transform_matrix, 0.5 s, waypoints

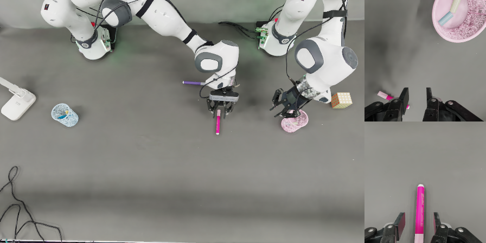R 437 175 52, 57 -6 -82, -10 -100 1, 45. L 464 404 164, 10 -31 -94, 87 49 -7, 29. Camera 832 34 1057, -34 -4 -94, -1 100 -4
right matrix: 0.815 -0.095 0.572 0.437 -0.073 -0.995 -0.062 0.175 0.575 0.008 -0.818 0.052; gripper: 0.045
left matrix: -0.484 0.869 0.104 0.464 0.813 0.491 -0.313 0.404 -0.323 -0.067 -0.944 0.164; gripper: 0.029

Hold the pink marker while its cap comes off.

right matrix: 0.818 -0.097 0.566 0.436 -0.078 -0.995 -0.059 0.177 0.570 0.004 -0.822 0.036
left matrix: -0.485 0.868 0.105 0.465 0.812 0.492 -0.312 0.404 -0.323 -0.066 -0.944 0.164; gripper: 0.028
